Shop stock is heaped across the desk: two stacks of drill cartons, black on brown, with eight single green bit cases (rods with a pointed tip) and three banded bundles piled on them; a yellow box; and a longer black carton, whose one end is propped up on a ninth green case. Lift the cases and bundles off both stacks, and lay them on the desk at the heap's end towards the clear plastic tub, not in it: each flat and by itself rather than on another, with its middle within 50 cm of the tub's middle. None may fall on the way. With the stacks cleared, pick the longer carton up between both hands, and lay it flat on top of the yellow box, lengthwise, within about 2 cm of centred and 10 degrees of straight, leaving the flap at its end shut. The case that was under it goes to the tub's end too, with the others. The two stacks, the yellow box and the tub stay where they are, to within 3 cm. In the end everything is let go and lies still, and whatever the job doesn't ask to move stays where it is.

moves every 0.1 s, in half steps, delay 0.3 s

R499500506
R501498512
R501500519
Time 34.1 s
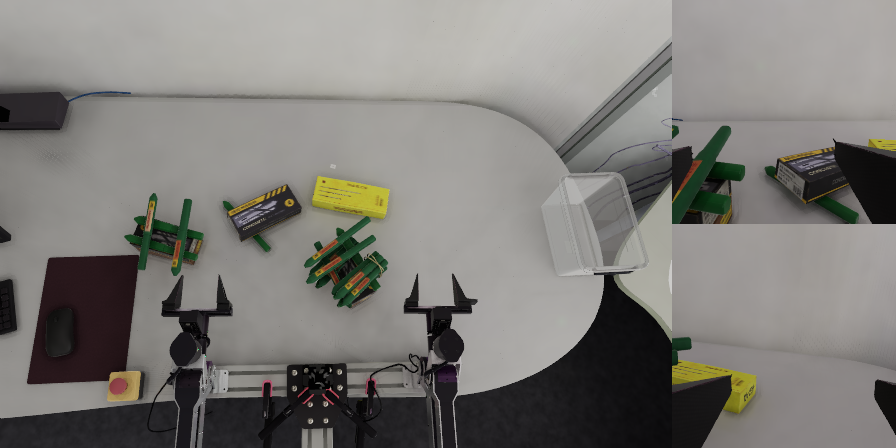C570 R578775316501505600599489499089 L430774312498503600600499502089

R501502526
R502504533
R499508537493500500500
R493508539485504503487
R485502540482508506487
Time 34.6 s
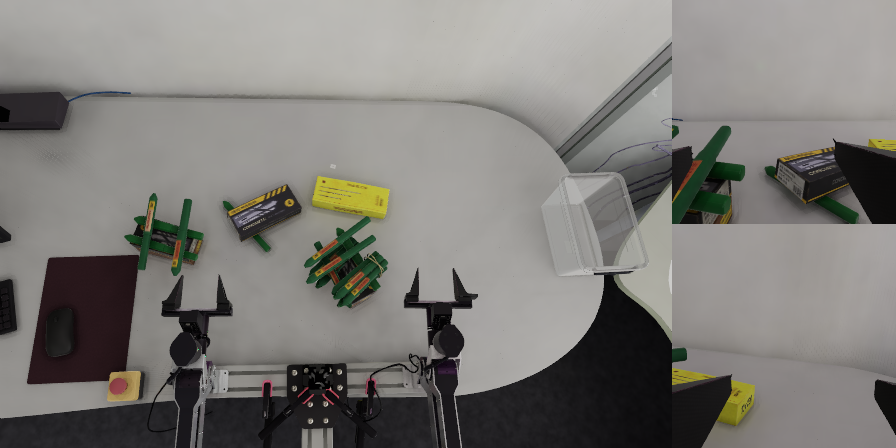C570 R577772321501502600599490499089 L430774312498503600600499502089

R468496528480508509493
R462494515479510512500
R454494501478508511500
R452490495478508511500
R453492492476510512500
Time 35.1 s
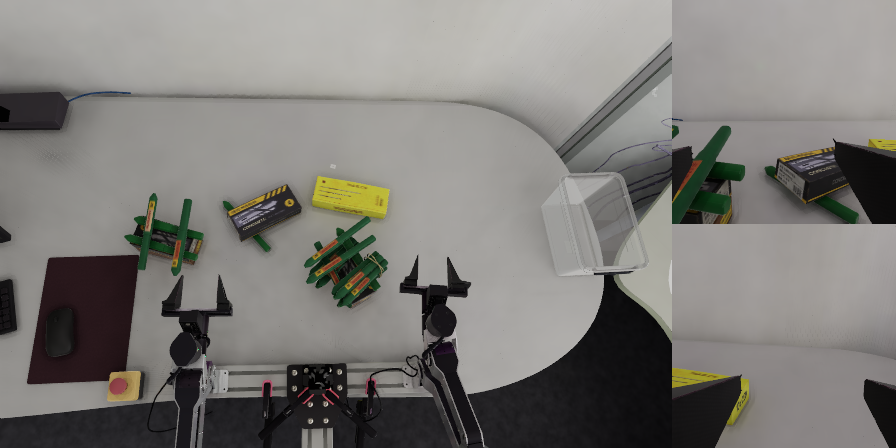C570 R575773327510516598599495490077 L430774312498503600600499502089

R453490492476510512500
R454492491477510509500
R456490490477510509500
R459492490477510509500
R460492492479510508500
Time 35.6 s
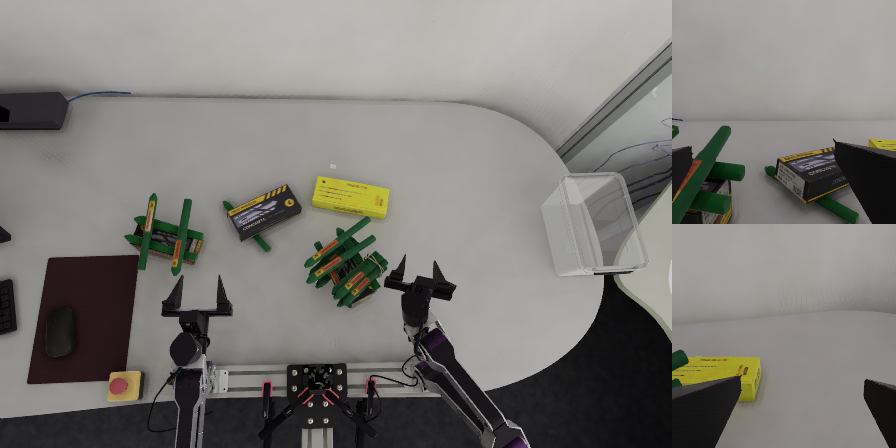C570 R566772325519536591598503479077 L430774312498503600600499502089

R460492492479510508500
R460492492476512507500
R459492490476514507500
R456492490474514509500
R452494488471514511500
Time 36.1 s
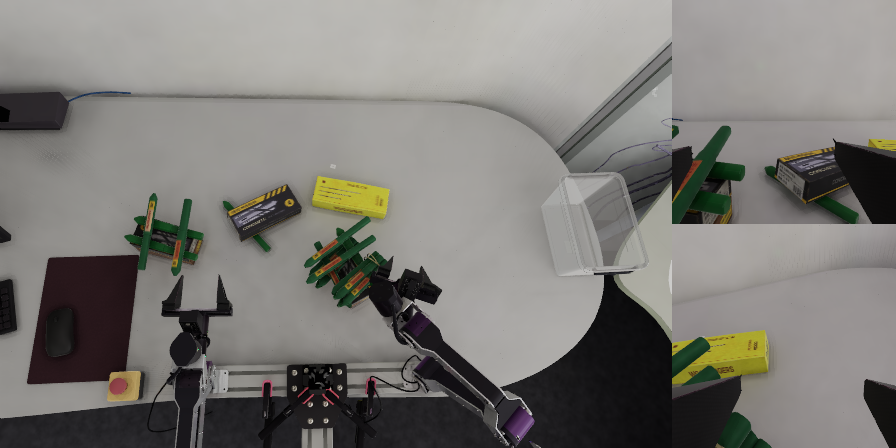C570 R557771322524555580594508467077 L430774312498503600600499502089

R449492487470516514500
R446490487470518514500
R446490487469518512500
R447492488469518512500
R447492488470518514500
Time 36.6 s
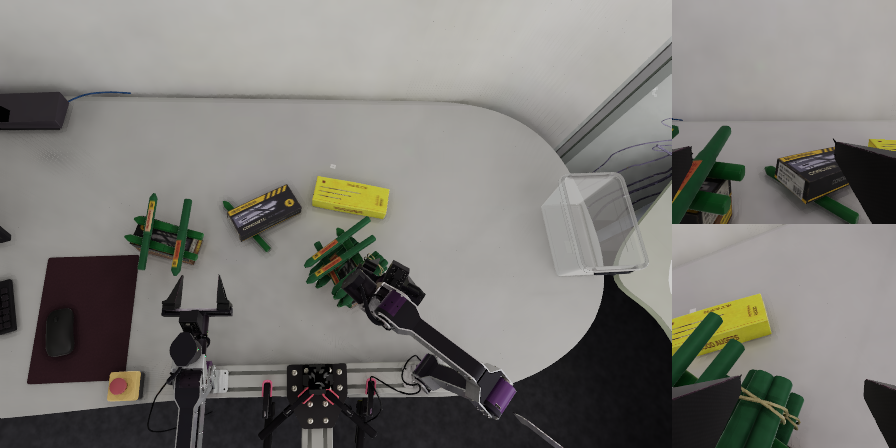C570 R547770318526575561587509451077 L430774312498503600600499502089

R447492488470520514500
R450492489472518512500
R467494494481512508500
R475502496486510508500
R478508493486510508500
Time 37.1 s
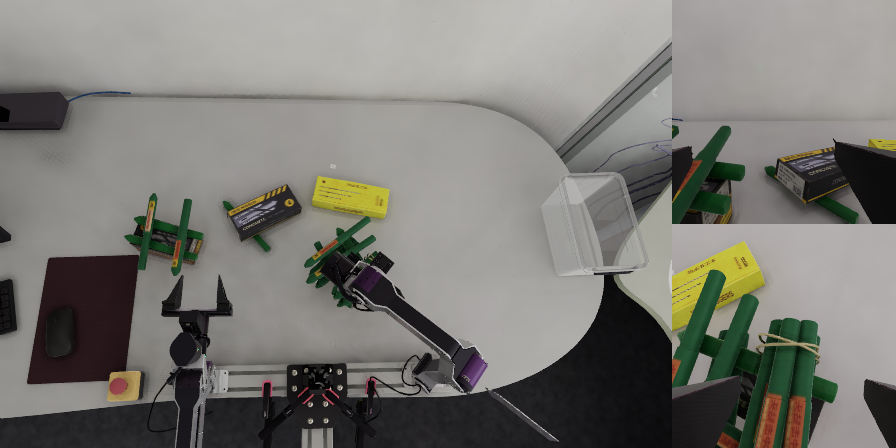C570 R534768313523591535577505436077 L430774312498503600600499502089

R480508497486510508500
R489506498491508504500
R496508501496506501500
R500512500496504501500
R501516502496504501500
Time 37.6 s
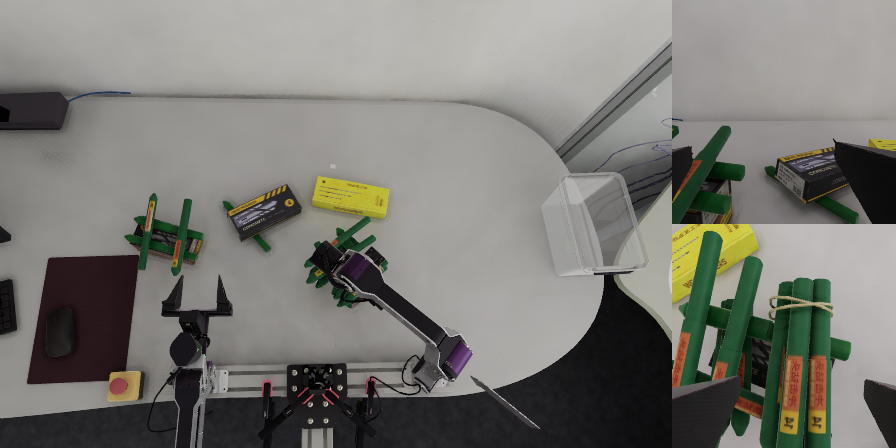C570 R529770312519595523573503431077 L430774312498503600600499502089

R502518503496504501500
R501516502
R501510502
R500504500
hold
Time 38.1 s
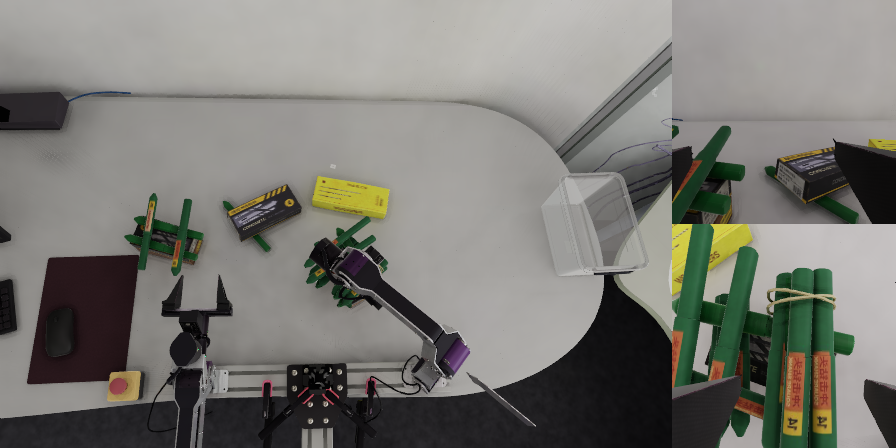C570 R528773312519596520571501430077 L430774312498503600600499502089

hold
R501516502
R503532500
R506542501
R508538501499502498500
R508530501
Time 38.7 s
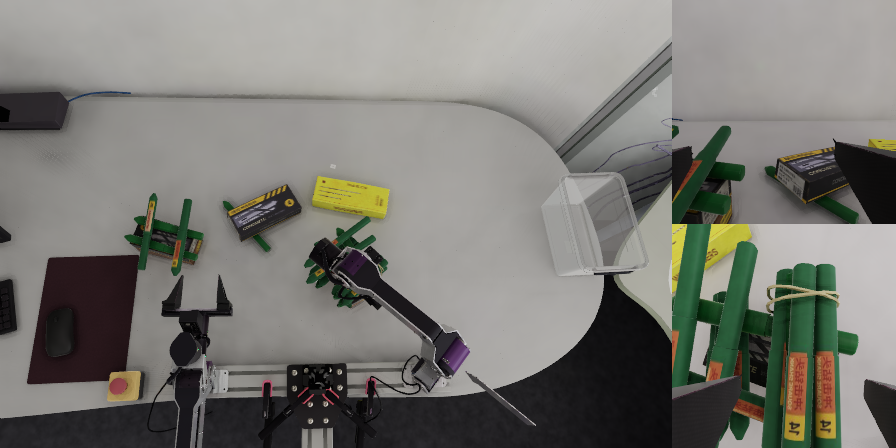C570 R528776313519596520571501430077 L430774312498503600600499502089

R507522503
R507518503
R505516504
R504514502
R504510502
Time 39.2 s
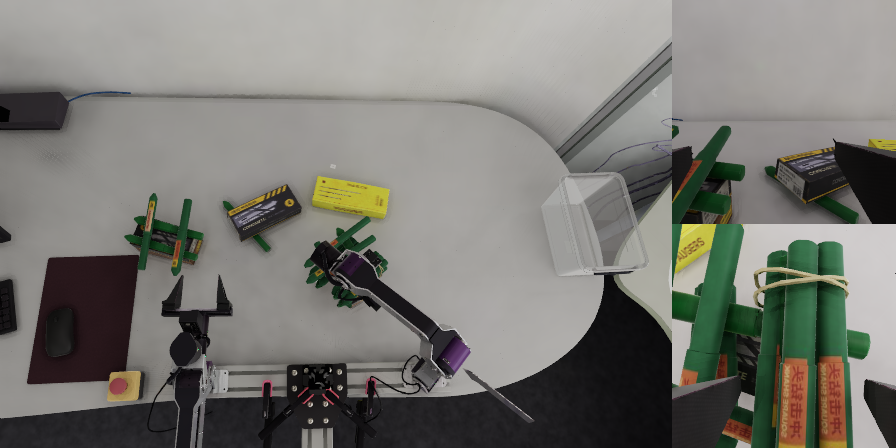C570 R529783313519596519570500429077 L430774312498503600600499502089

R504510502
R504512502
R504508502
R503504500
hold
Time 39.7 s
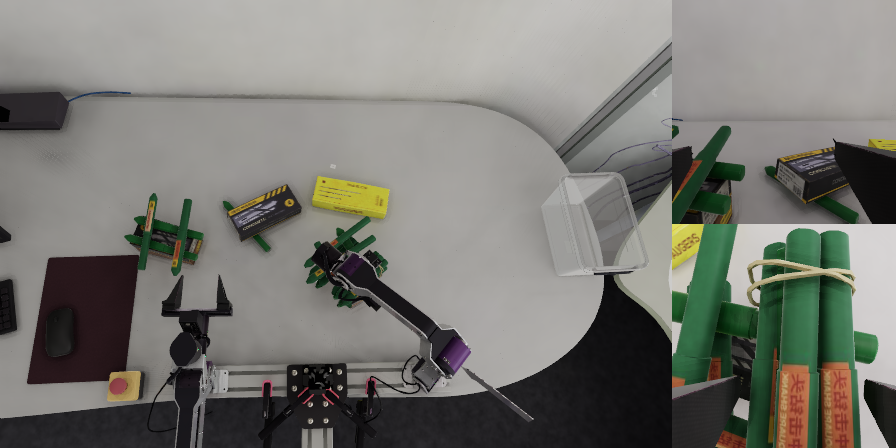C570 R529787314519596519570500429077 L430774312498503600600499502089

hold
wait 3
R501498502500500500460
R501498502500500500460
R500498500500500500460
R503500498499500498460
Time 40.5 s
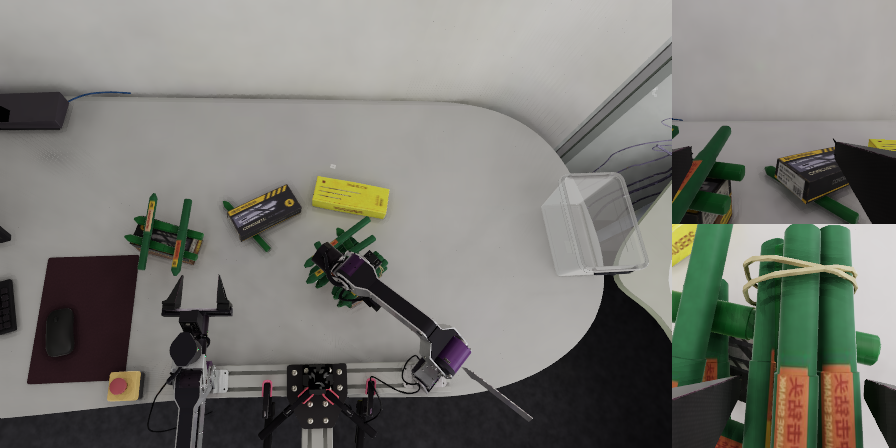C570 R530787314519596519570500429063 L430774312498503600600499502089

R503500498499500498460
R502498499499500498460
R507480493
R514462485
R525436480
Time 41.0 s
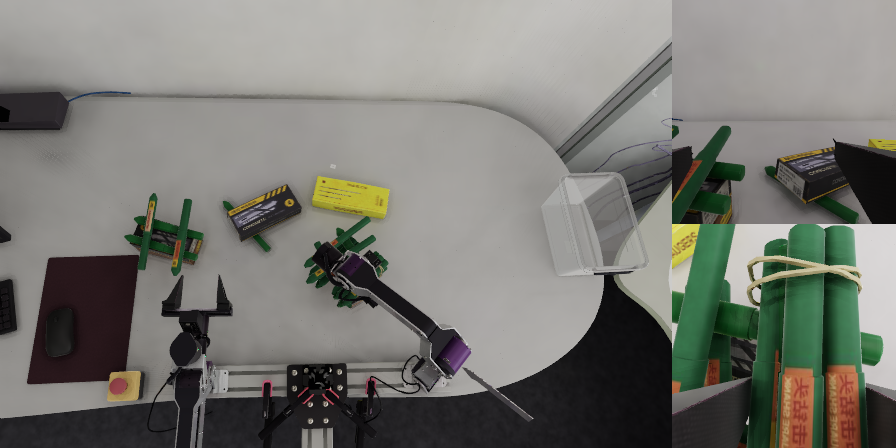C570 R529787314519596520570501429056 L430774312498503600600499502089

R529412482505500504490
R549430493506500505490
R565456505506498505490
R571478511
R571494514
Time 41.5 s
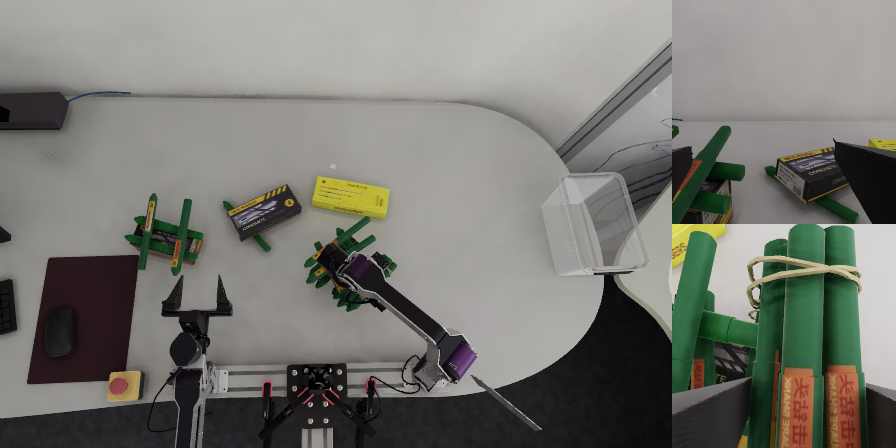C570 R536777310520596518571498430056 L430774312498503600600499502089

R571504521
R572510522504502502490
R572512522
R572512522504500502490
R572510522
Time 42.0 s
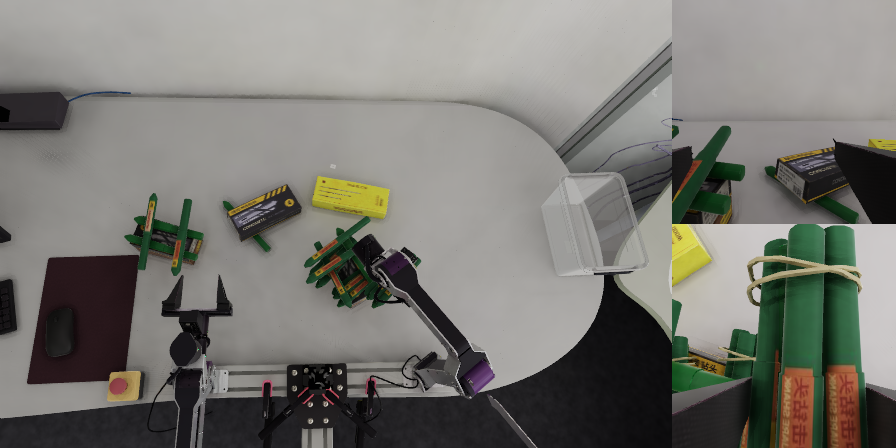C570 R553778313520596517572497431056 L430774312498503600600499502089

R572510522506504501490
R573512524506502501490
R571512524
R571510524506504501490
R572510525506502501490
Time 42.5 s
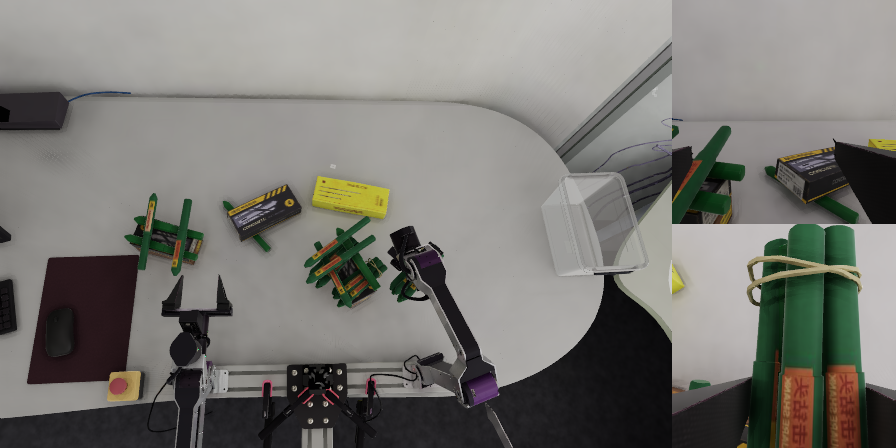C570 R569783318519597518574498433056 L430774312498503600600499502089

R572510525506502501490
R572512525
R573514527
R573514527504502499490
R573514527
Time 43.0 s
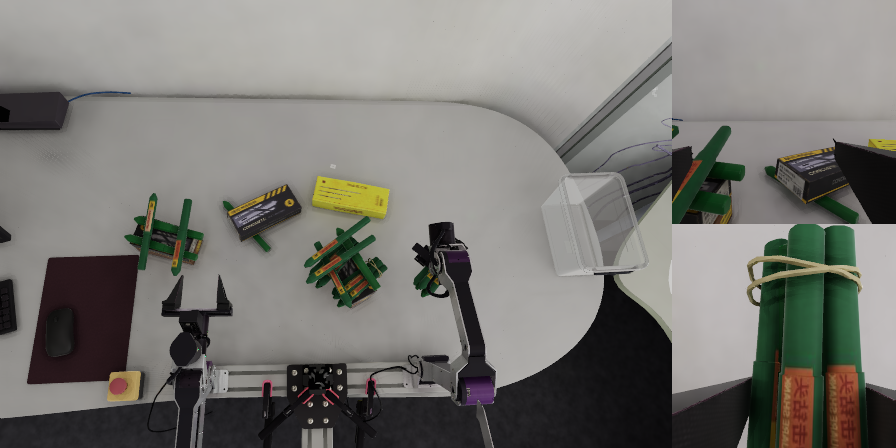C570 R585788323518597518575499434056 L430774312498503600600499502089

R576514527
R574512528504502499490
R575510530
R576510532506500498490
R575510533
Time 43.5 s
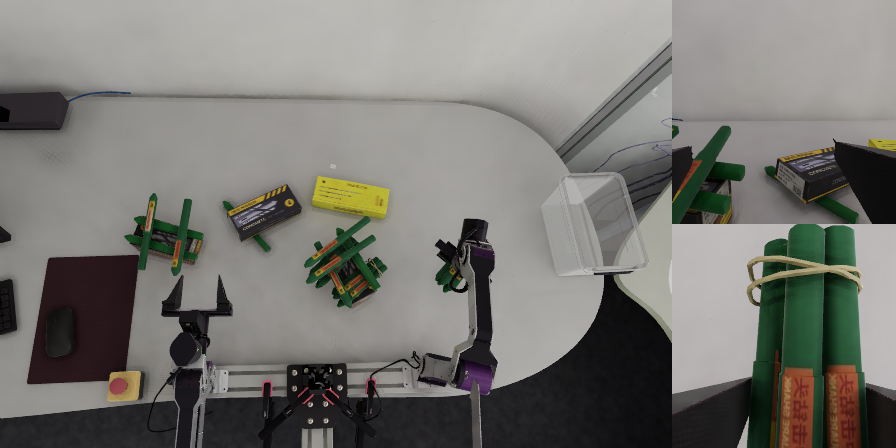C570 R602794327517597518576499435056 L430774312498503600600499502089

R576510532
R576508532506500498490
R576508532
R578508533
R578508533505500497490
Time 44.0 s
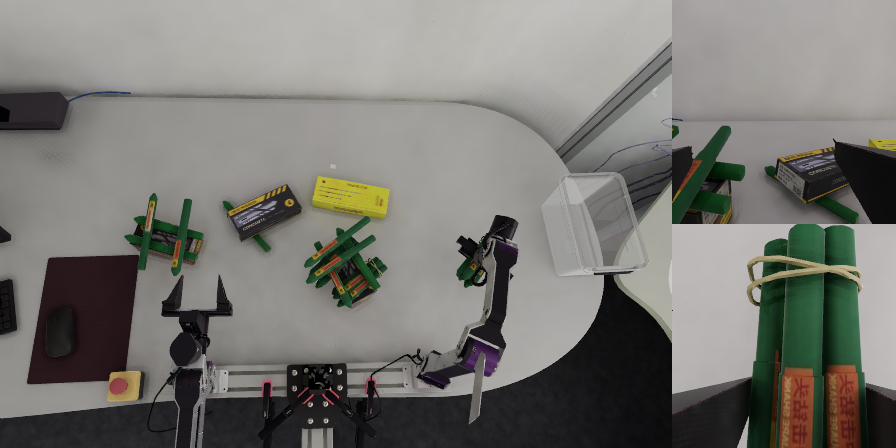C570 R618799332516597518577499436056 L430774312498503600600499502089

R578508533
R578512533505500497490
R578516533505498497490
R574518531505500497490
R557532526506500498490
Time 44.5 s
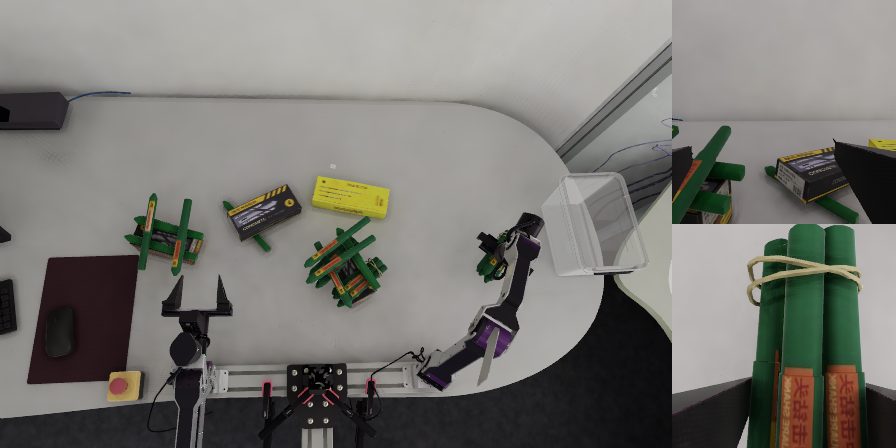C570 R634804337516597518578499437056 L430774312498503600600499502089

R539540521506500498490
R526540516
R519526513
R515518511505500497490
R511512512507500495490
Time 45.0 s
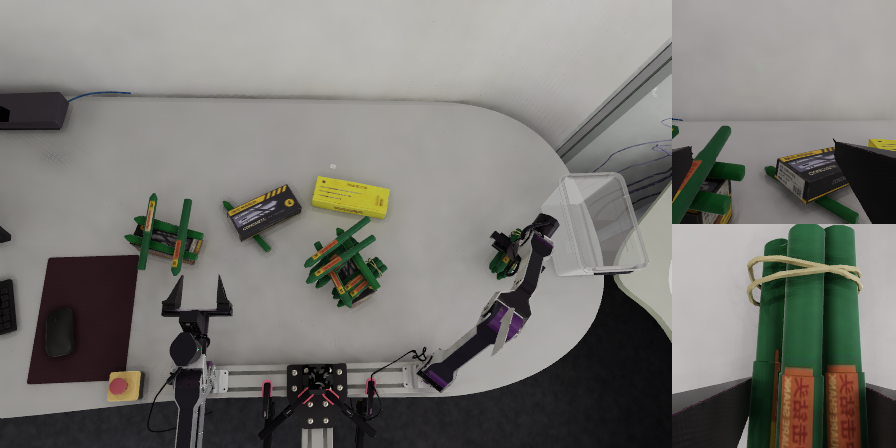C570 R645815340515597519578500437056 L430774312498503600600499502089

R507504510505498497490
R507502510
R508498511507500495490
R510498510507500495490
R507500510
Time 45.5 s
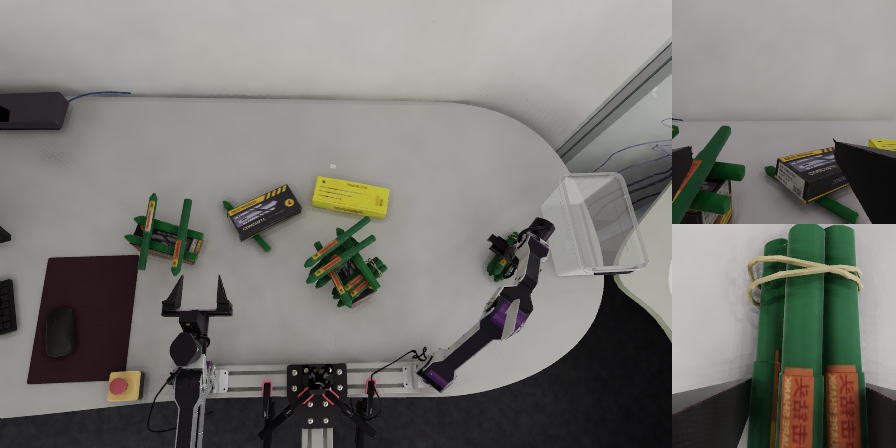C570 R645822340514597518578500438056 L430774312498503600600499502089

R505504507
R505506507
R503504505
R503502505
R503500505
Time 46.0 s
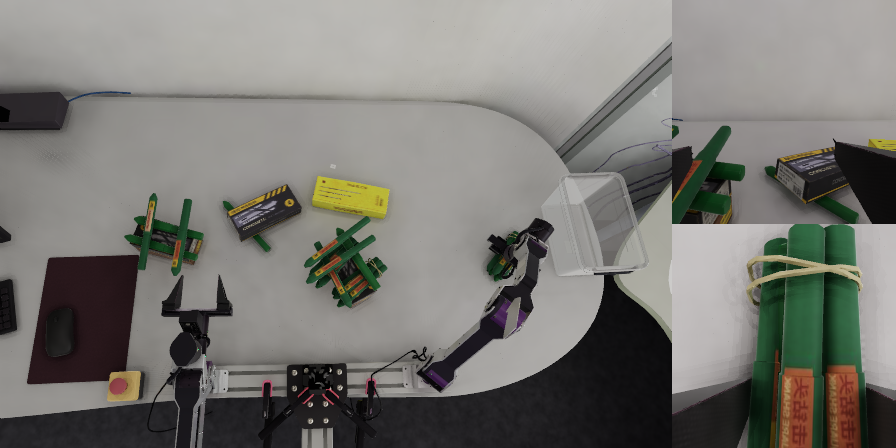C570 R646823342516597521578500438056 L430774312498503600600499502089

R503500505
R503500505
R503500505
R503502505
R502502503
hold
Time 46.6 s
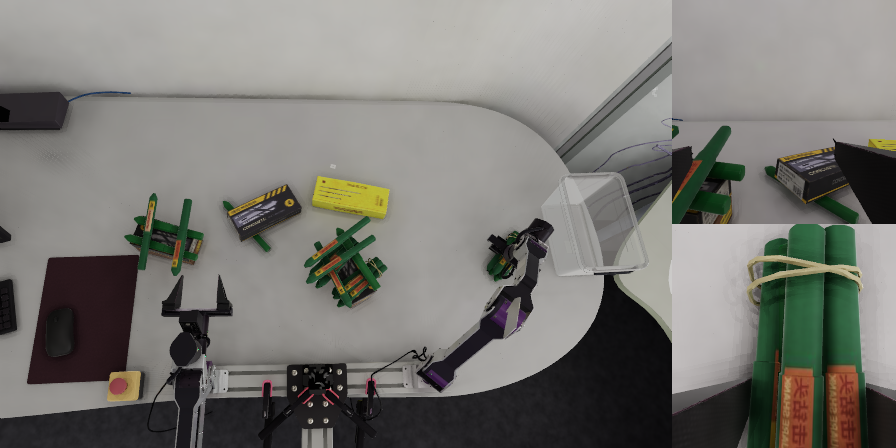C570 R646823342517596521578500438056 L430774312498503600600499502089

hold
hold
R500502500500500500514
R500502500500500500513
R499502498500500500511
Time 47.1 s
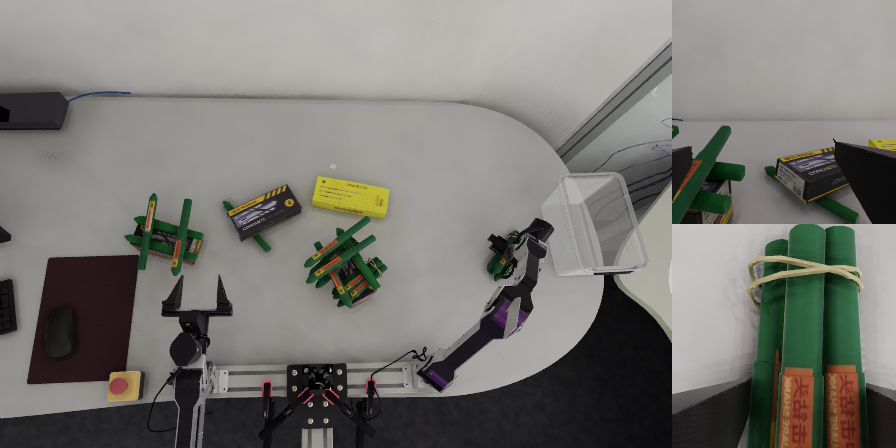C570 R647823342517596522578500438056 L430774312498503600600499502089

R497502495
R497500495
R497500495
R495480493
R495458493
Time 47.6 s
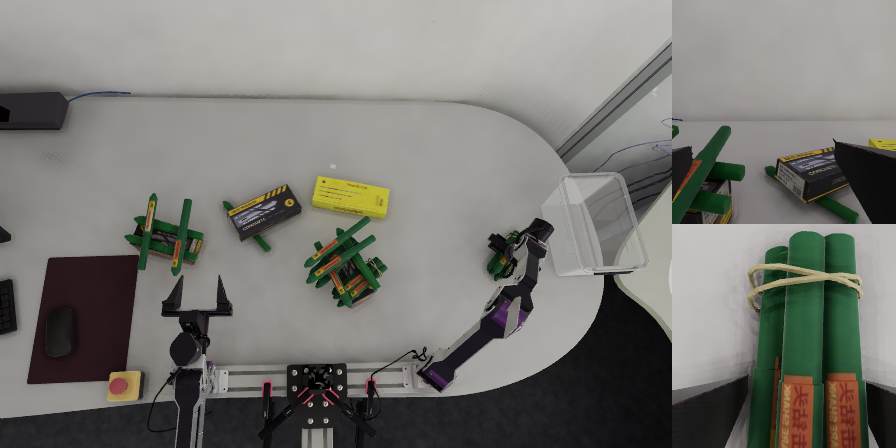C570 R647823343518596523578500438068 L430774312498503600600499502089

R483432490
R473412492
R451424490502504499500
R434444490
R424464486501502502500
R420472481500502503472
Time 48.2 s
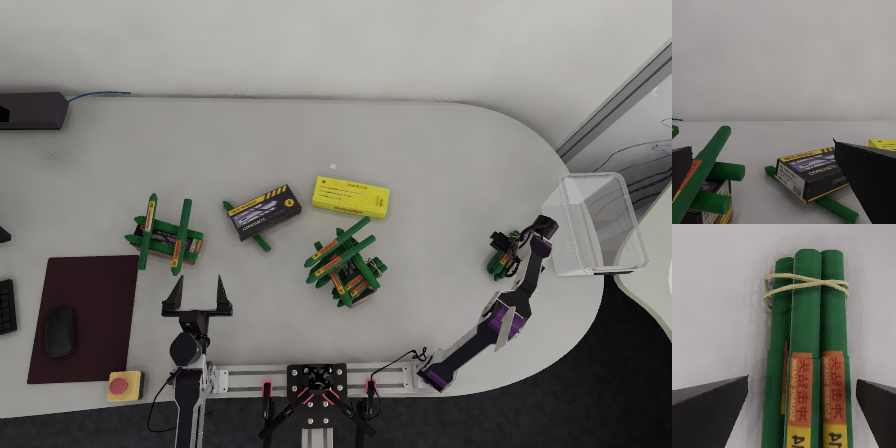C570 R644810342518596523577501436068 L430774312498503600600499502089

R420472481500504500472
R420472481500502500484
R420472481501502502500
R422474479501502502500
R423474481500502500500
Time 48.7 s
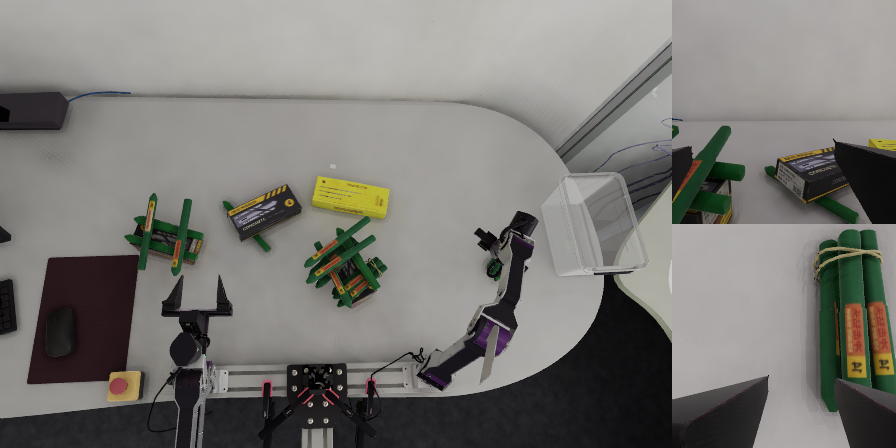C570 R626804340519595525575502434041 L430774312498503600600499502089

R422474479500502500500
R420474481500502500500
R423476481500502500500
R423476481502502499500
R422474479
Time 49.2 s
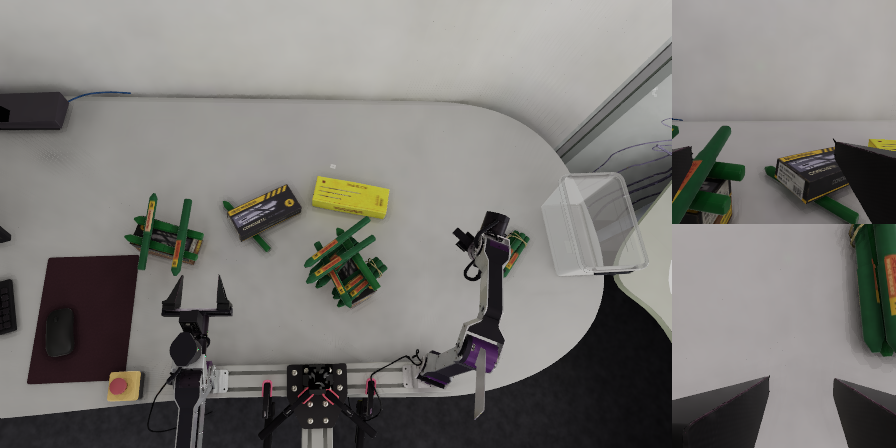C570 R609798337519595526572505431041 L430774312498503600600499502089

R423474478500500500500
R426474482500502500500
R425476480500502500500
R426476482502500499500
R424474483502500499500
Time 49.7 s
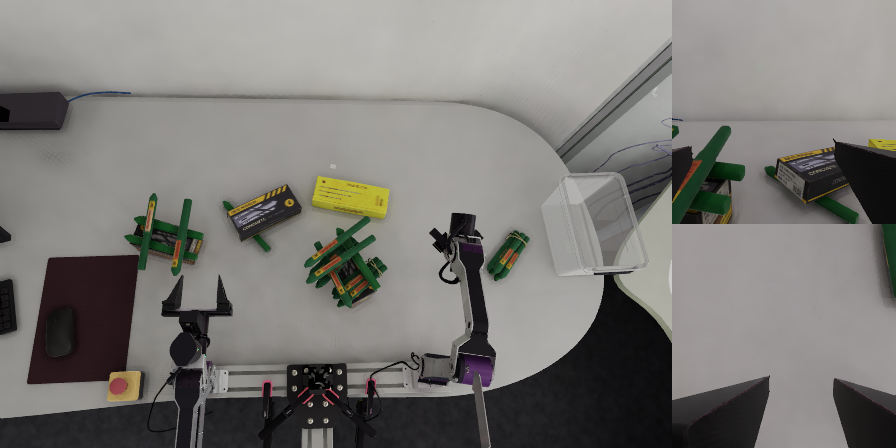C570 R592793335520594528569506428041 L430774312498503600600499502089

R424474483502500499500
R427474483502500499500
R427474483502500499500
R426474482502502499500
R427474483
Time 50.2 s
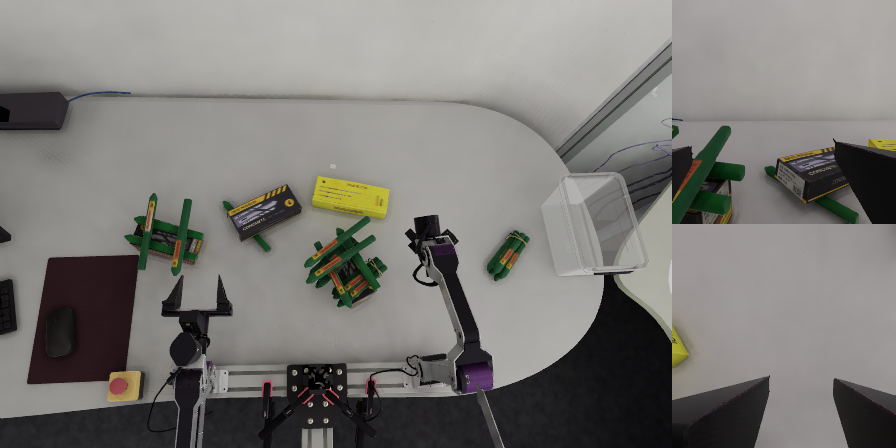C570 R574788332521593529566508426041 L430774312498503600600499502089

R428476482499500498500
R427478483
R430478484500500497500
R430478484500502497500
R428478482
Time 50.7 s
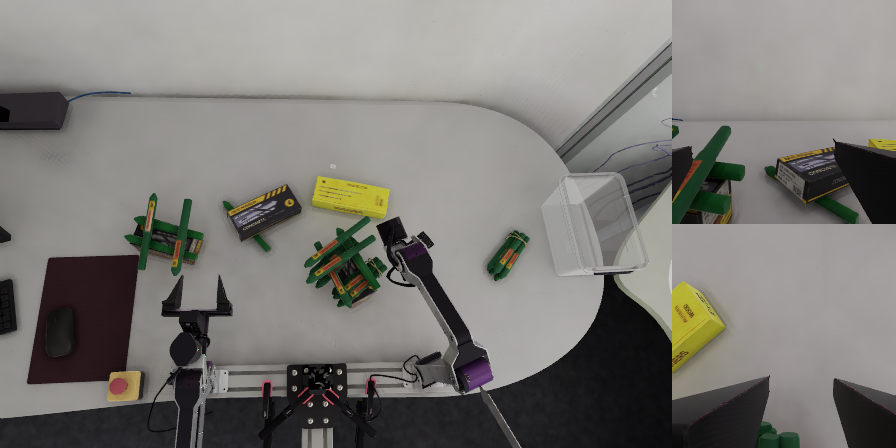C570 R557782330522592531563511423041 L430774312498503600600499502089

R428478485500500497500
R428478485
R428476485500502497500
R431478485
R434480486499502496500
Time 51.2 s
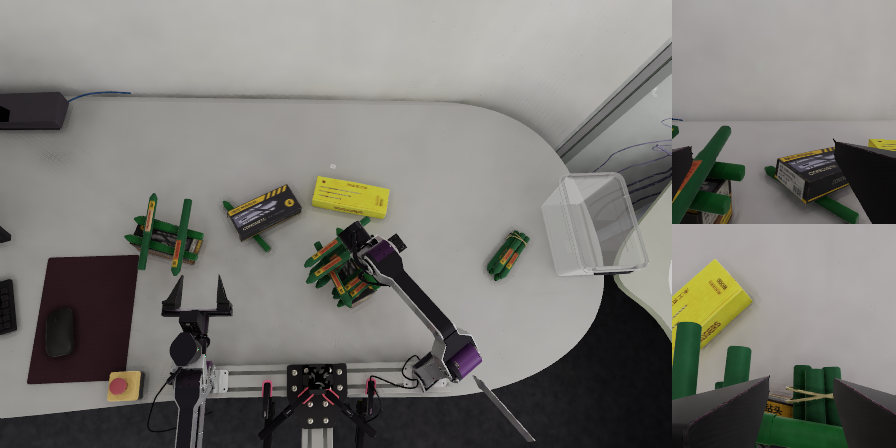C570 R539777327522592533561513422041 L430774312498503600600499502089

R442482487501502494500
R450484489
R460486489
R476490490500500497500
R484500494
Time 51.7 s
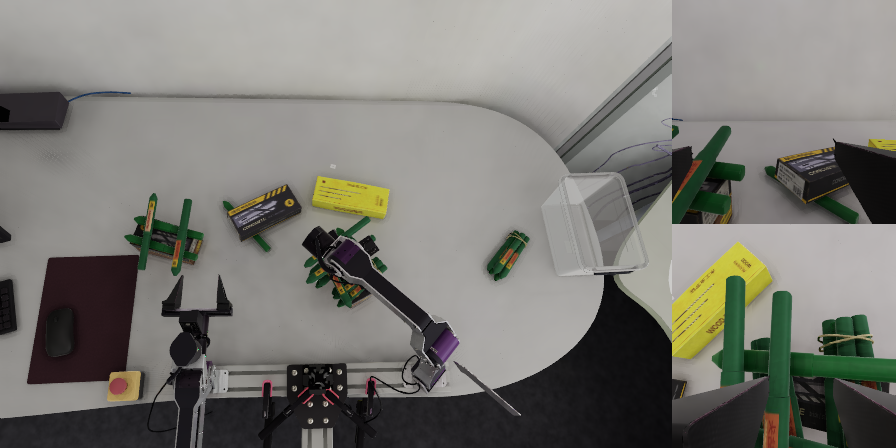C570 R524772325524591534559514420041 L430774312498503600600499502089

R488508496
R490510497498502497500
R490508497
R495504496
R500508497
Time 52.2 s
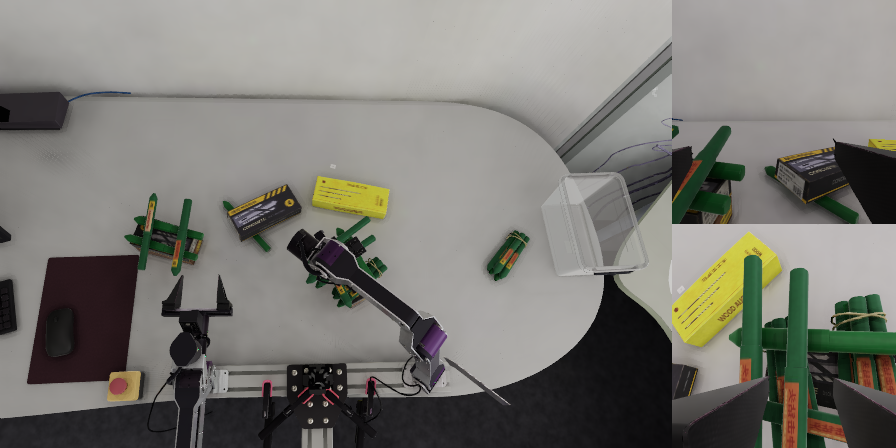C570 R518772325524591534558515420041 L430774312498503600600499502089

R504512499
R506514498
R508508497
R507502495
R507498495
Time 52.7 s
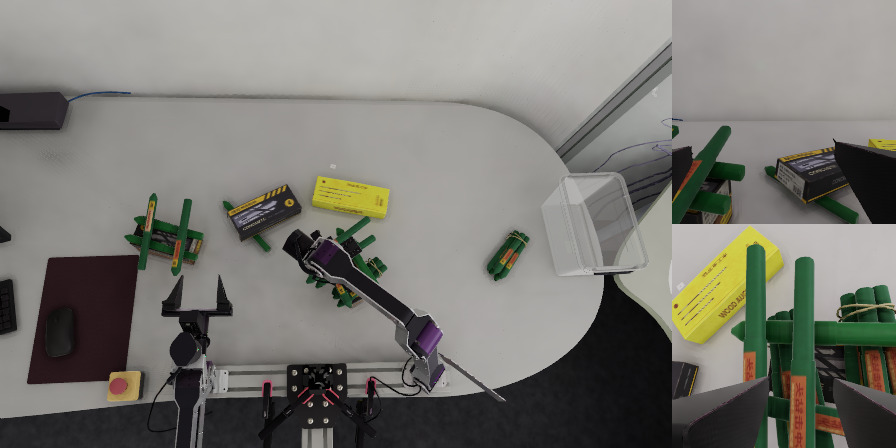C570 R517775325524591534558515420041 L430774312498503600600499502089

R507498495
R507498495
R507498495
R507498495
R505498497
R503500498
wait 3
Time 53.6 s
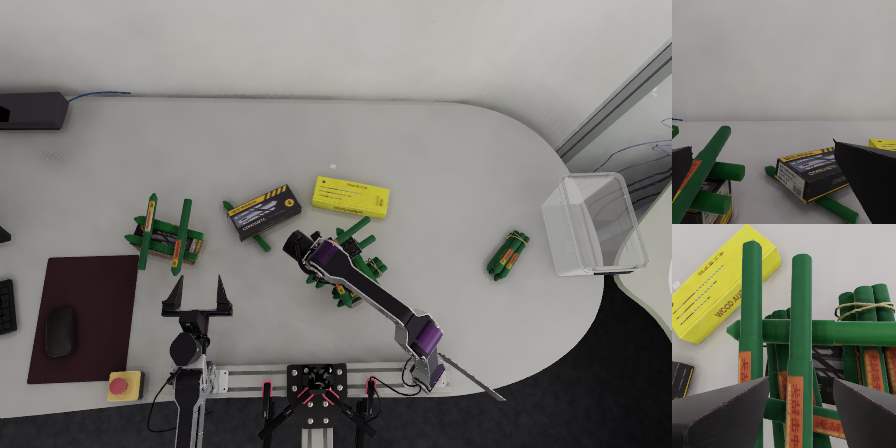C570 R517775325525591534558514420041 L430774312498503600600499502089

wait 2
R505514504
R506528508
R506542513
R509550516
R508542511
R509532509
R503520508
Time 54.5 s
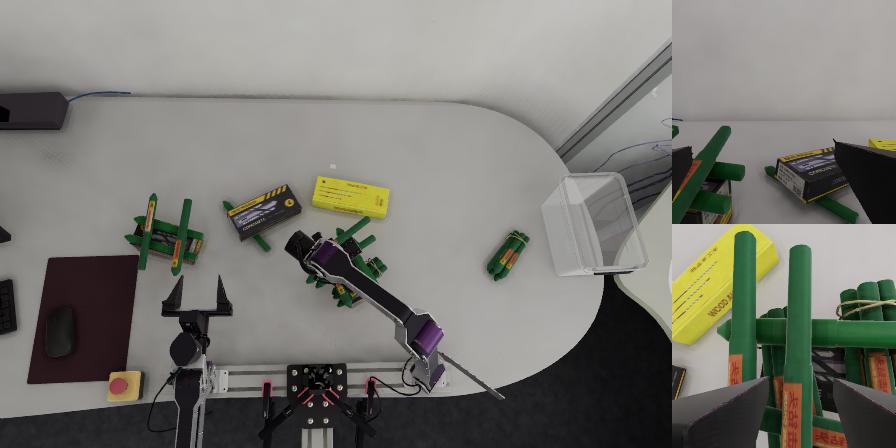C570 R518782327525591533558513420041 L430774312498503600600499502089

R503516508
R501510504503500500460
R500504503503500500460
R498500501501500502474
R498500501500500500480
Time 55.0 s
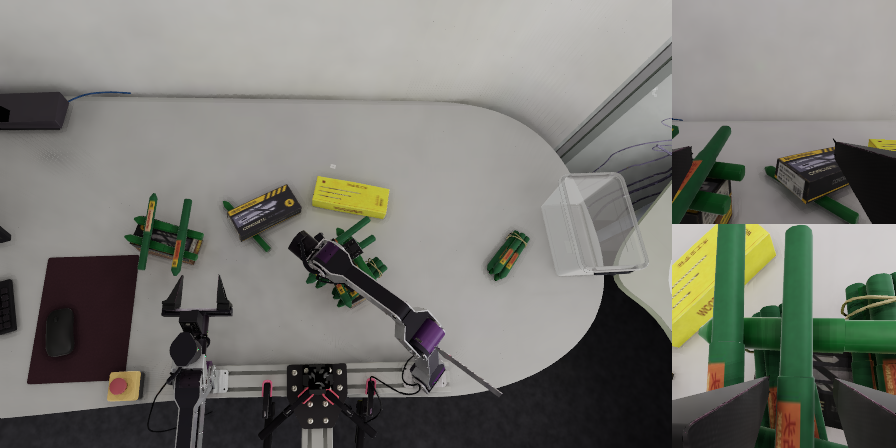C570 R520788328526591533558513420026 L430774312498503600600499502089

R498500501501500502480
R498500501501500502480
R500488500
R500474500
R502452496
R500436497
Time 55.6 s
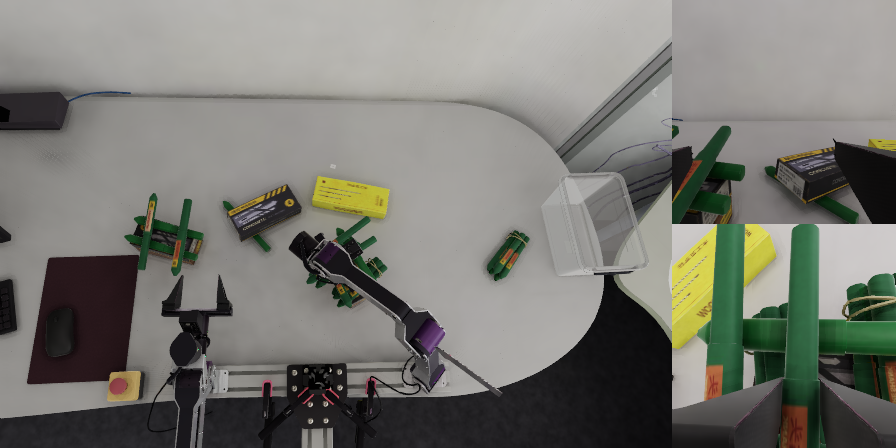C570 R520788328526590534558513420021 L430774312498503600600499502089

R501430494
R501432494
R499456496
R497478500
R497492500
